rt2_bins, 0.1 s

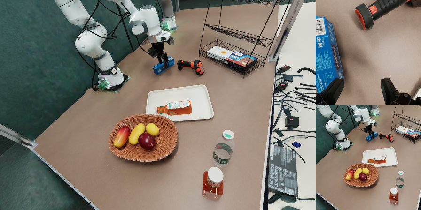R 348 183 97, 5 4 -100, 83 -56 2, 68. Camera 824 -542 635, -46 51 -73, 86 46 -21

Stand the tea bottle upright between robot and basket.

0 134 120 128 128 127 124 0
